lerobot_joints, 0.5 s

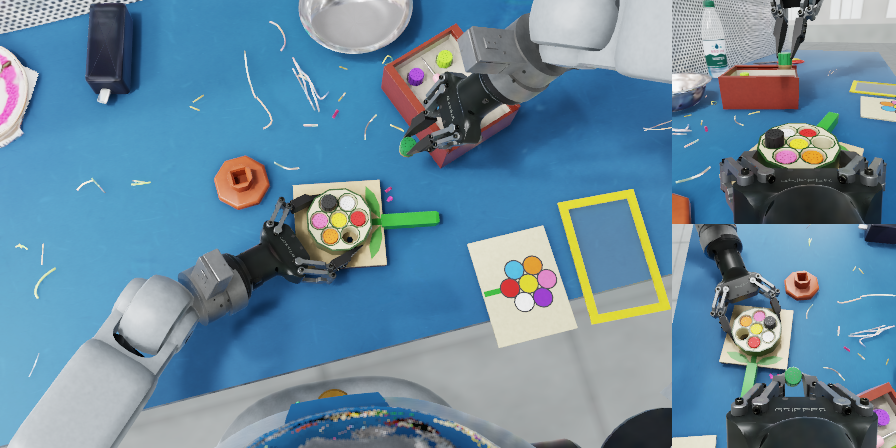R joints 46 48 -119 98 61 -2 -36, 423 -144 122, -3 50 -86, 100 5 0, 21. L joints 78 -58 1 -98 -12 1 28, 359 -45 21, 41 -85 -33, -90 -44 0, 90. Camera 80 2 1021, 27 -4 -96, -13 -99 0
{"right_j1.pos": 46.3, "right_j2.pos": 48.2, "right_j3.pos": -118.6, "right_j4.pos": 98.1, "right_j5.pos": 60.9, "right_j6.pos": -2.5, "right_j7.pos": -35.9, "right_grip.pos": 20, "left_j1.pos": 77.9, "left_j2.pos": -57.7, "left_j3.pos": 1.2, "left_j4.pos": -98.1, "left_j5.pos": -12.3, "left_j6.pos": 0.6, "left_j7.pos": 28.0, "left_grip.pos": 88}

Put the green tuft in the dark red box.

{"right_j1.pos": 42.4, "right_j2.pos": 52.2, "right_j3.pos": -117.9, "right_j4.pos": 80.1, "right_j5.pos": 57.2, "right_j6.pos": 11.4, "right_j7.pos": -50.6, "right_grip.pos": 0, "left_j1.pos": 77.9, "left_j2.pos": -57.6, "left_j3.pos": 1.2, "left_j4.pos": -98.2, "left_j5.pos": -12.3, "left_j6.pos": 1.0, "left_j7.pos": 28.0, "left_grip.pos": 49}
